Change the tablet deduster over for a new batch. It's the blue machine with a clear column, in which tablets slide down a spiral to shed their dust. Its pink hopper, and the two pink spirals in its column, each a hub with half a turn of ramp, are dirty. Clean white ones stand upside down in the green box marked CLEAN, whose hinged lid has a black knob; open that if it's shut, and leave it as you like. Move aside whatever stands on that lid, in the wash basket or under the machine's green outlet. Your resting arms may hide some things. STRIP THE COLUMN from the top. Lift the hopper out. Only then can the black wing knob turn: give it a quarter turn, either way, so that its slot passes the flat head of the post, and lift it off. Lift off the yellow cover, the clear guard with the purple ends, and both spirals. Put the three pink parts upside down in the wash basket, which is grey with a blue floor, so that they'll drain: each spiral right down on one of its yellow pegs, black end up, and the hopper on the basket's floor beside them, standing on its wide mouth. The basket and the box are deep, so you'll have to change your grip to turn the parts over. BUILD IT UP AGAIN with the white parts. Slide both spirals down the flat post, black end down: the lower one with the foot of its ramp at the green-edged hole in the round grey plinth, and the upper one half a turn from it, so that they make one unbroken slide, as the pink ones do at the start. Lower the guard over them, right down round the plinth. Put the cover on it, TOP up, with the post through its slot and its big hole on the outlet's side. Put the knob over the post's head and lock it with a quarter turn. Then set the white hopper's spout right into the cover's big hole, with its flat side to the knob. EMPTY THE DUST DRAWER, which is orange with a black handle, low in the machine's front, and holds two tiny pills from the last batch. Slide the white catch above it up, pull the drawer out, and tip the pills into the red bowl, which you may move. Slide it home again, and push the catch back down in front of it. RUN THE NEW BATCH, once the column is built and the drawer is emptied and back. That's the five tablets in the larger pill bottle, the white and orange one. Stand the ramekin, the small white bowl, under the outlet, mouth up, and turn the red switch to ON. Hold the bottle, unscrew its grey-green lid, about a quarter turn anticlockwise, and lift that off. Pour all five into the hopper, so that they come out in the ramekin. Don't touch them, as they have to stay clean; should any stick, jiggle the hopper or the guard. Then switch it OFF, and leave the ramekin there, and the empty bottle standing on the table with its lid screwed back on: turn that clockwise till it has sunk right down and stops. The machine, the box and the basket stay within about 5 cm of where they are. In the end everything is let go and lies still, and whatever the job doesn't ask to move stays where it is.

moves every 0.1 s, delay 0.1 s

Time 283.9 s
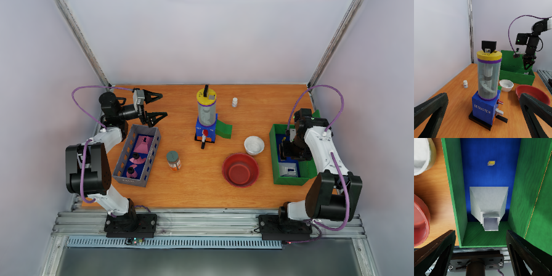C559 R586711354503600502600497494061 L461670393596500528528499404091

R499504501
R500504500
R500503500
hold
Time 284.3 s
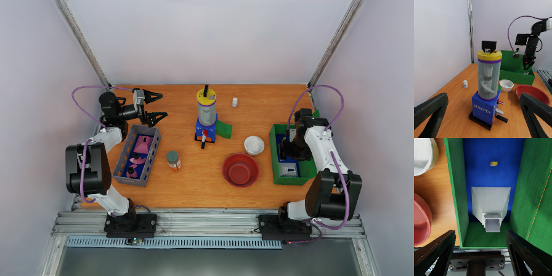C559 R585712354501600501600499495061 L461670393596500528528499404091

hold
hold
R506509495501500500500
R512518491502499499500
R516530486
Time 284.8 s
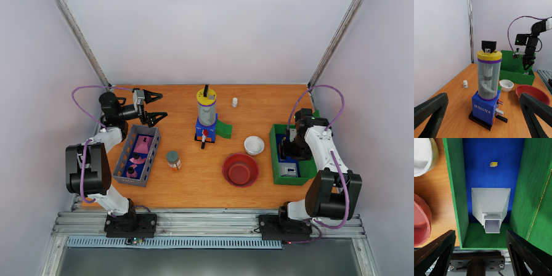C559 R586713354500600501600500494061 L461670393596500528528499404091

R515536482
R509535487501498499500
R504533491500499499500
R501522497
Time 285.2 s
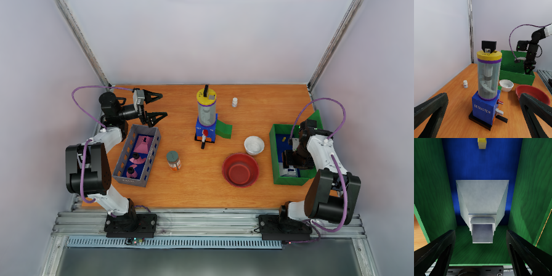C559 R590723349500600500600500493061 L461670393596500528528499404091

R501514498
R501508498
R500506495
R499506493
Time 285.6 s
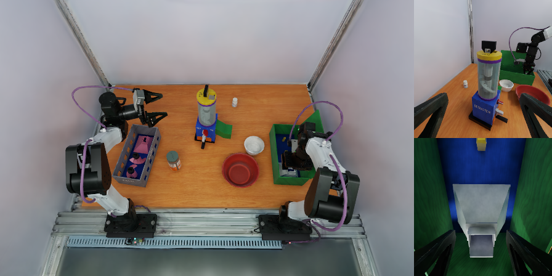C559 R591726350501600502600499494061 L461670393596500528528499404091

R499506492
R499505493
R500503496
R500501498
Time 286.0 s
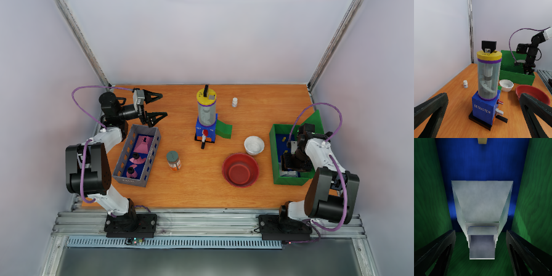C559 R590727348500600501600500494061 L461670393596500528528499404091

hold
R500500500500500500494
R500499500501500500494
R500499500501500500489
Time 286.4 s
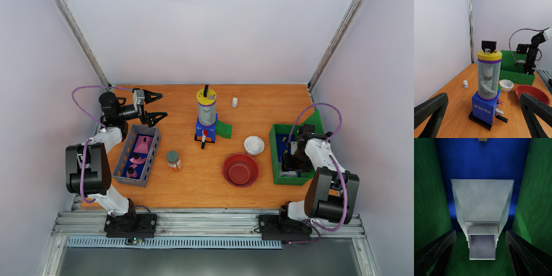C559 R590727348500600500600500494058 L461670393596500528528499404091

R500499500500500500489
R500499501501500500489
R500499501501500500489
R500499501501500500489
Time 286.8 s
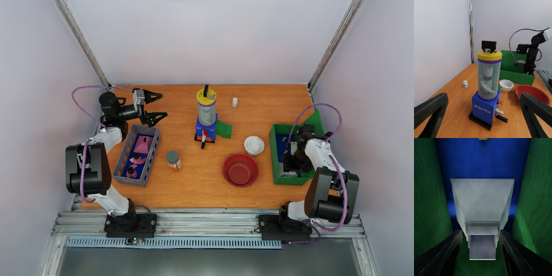C559 R590728348500600500600500494044 L461670393596500528528499404091

R500499501501500500489
R500499500500500500489
R500499500500500500489
R500499500500500500489
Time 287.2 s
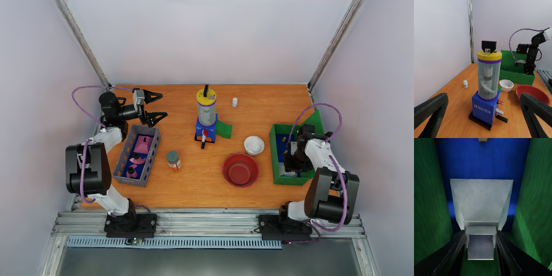C559 R590727348500600500600500494033 L461670393596500528528499404091

R500499500500500500494
R500499500500500500494
R500499500500500500494
R500500500500500500504
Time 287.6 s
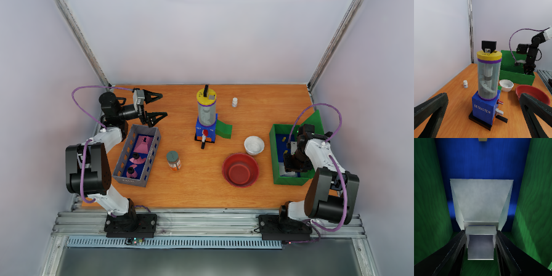C559 R590727348500600501600500494033 L461670393596500528528499404091

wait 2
R500489497499500501500 L503497497491497497500
R499479494498500501500 L506494494482494494500
R499466493497500501500 L513488484469490489500
R499457495 L519483477460488485500
R499443497 L522483473454486481500
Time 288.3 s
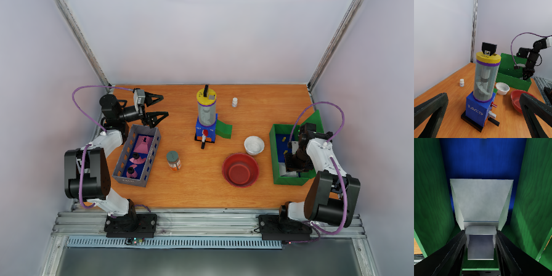C559 R590722347500600500600500494033 L463668390595500532532484407091

R499433495 L521486475451485479500
R485430502506497501500 L519494478448484476500
R471433506515494501500 L517499480447483475500
R447447509526488503500 L516503481448483474500
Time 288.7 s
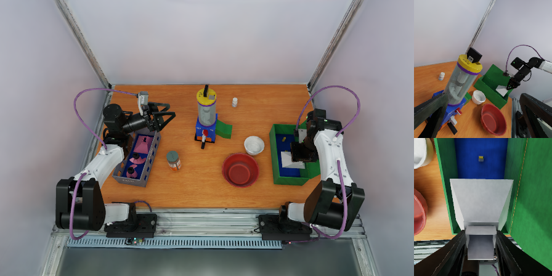C559 R590703350501600506600499495033 L471661379591498542534444424091

R429456515535483505500 L516504482449482473500
R420461521540481510500 L515506483451482471500
R418466526542480513500 L514510483451481470500
R418466530542480518500 L513513483453481469500
